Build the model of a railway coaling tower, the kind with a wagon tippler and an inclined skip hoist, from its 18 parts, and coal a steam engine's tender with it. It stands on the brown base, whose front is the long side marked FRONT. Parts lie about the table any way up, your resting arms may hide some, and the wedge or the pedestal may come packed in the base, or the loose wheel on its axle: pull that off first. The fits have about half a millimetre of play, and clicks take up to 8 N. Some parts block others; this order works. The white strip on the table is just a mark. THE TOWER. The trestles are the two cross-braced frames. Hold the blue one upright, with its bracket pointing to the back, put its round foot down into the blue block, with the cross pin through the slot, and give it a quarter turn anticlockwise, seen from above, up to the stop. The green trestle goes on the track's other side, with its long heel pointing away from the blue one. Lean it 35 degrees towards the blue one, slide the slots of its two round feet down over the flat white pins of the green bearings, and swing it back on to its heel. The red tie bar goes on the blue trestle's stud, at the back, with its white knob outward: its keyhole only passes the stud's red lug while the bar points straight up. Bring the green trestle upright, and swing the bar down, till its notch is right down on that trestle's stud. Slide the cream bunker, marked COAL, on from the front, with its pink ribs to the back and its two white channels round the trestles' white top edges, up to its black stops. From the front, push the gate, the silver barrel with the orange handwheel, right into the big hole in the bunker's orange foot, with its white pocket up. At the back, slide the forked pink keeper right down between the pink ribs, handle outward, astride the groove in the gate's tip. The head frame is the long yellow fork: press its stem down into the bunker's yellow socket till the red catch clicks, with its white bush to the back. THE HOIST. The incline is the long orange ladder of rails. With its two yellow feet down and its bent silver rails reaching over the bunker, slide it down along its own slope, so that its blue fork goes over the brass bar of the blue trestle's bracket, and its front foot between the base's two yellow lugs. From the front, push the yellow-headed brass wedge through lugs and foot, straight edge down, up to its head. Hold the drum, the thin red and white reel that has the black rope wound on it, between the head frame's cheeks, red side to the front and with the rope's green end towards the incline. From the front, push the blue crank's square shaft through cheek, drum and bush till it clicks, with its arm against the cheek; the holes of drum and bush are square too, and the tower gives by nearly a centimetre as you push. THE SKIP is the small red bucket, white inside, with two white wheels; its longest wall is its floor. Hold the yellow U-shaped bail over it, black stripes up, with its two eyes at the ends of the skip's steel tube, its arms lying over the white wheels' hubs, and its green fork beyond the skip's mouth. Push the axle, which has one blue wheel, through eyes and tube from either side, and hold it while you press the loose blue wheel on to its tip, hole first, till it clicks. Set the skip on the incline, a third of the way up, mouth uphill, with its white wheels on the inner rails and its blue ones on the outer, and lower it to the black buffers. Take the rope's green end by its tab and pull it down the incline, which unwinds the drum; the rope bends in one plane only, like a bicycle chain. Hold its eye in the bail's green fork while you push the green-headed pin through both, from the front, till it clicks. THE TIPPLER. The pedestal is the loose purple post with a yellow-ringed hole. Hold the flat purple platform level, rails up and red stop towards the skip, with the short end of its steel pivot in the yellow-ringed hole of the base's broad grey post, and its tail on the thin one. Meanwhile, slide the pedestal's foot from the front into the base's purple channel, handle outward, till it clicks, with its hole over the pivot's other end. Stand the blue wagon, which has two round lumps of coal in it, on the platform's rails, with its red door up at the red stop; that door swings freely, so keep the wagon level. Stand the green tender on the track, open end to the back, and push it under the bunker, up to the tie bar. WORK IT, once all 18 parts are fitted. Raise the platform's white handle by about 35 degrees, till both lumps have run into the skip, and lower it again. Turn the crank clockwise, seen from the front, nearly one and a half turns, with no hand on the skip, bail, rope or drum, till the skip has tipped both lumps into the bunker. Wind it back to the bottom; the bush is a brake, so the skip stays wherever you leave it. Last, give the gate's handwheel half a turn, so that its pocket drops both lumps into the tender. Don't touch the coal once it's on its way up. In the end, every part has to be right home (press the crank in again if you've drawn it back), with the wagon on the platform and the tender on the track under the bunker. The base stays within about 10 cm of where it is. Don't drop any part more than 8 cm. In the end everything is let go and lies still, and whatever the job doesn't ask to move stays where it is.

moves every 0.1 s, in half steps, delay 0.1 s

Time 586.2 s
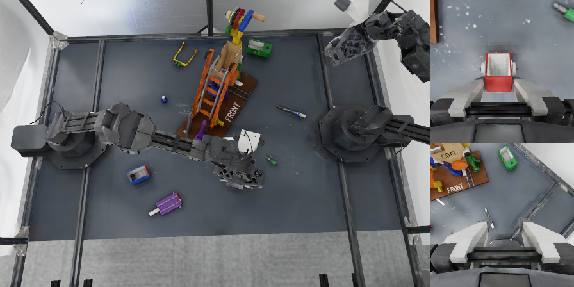C573 R573671368466586538574500567045 L509735288498600501597503474040

L485476485
L493488492
L498494495497498496490
L499494493
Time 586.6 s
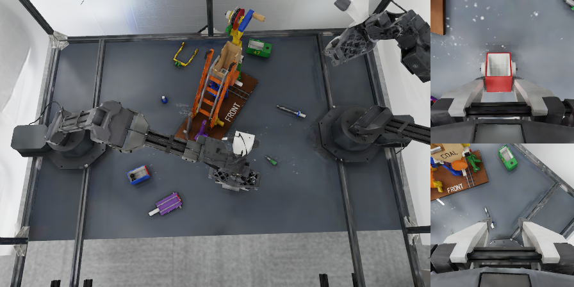C573 R573671368466586538574500567045 L507735287498600501597502475040

L498496495
L498500495
L499498493
L499492493
